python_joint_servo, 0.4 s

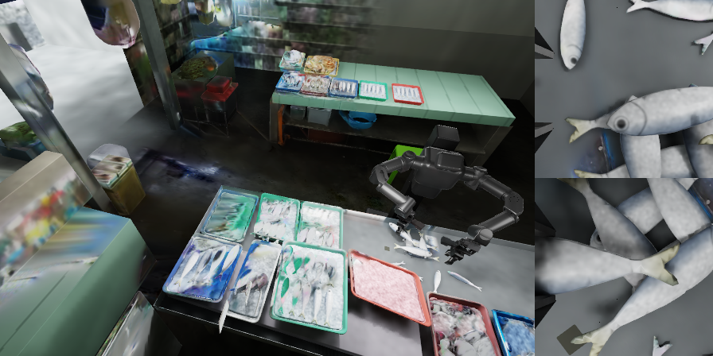R joints 89 -135 -80 -112 -105 68 -22, 370 -131 106, 8 13 -99, 87 -50 0, 55. L joints 71 147 52 -92 48 33 -46, 491 156 121, -2 -16 -99, -100 9 1, 60. Camera 1717 -632 1717, -66 -26 -71, -37 93 0
right.servo_j([1.551, -2.361, -1.389, -1.948, -1.831, 1.185, -0.379])
right.gripper.move(0.055)
left.servo_j([1.247, 2.558, 0.905, -1.610, 0.835, 0.569, -0.802])
left.gripper.move(0.060)

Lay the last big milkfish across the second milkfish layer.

right.servo_j([1.495, -2.748, -1.312, -1.892, -1.357, 1.156, 0.126])
right.gripper.move(0.050)
left.servo_j([1.280, 2.426, 0.800, -1.325, 0.602, 0.108, -0.999])
left.gripper.move(0.052)
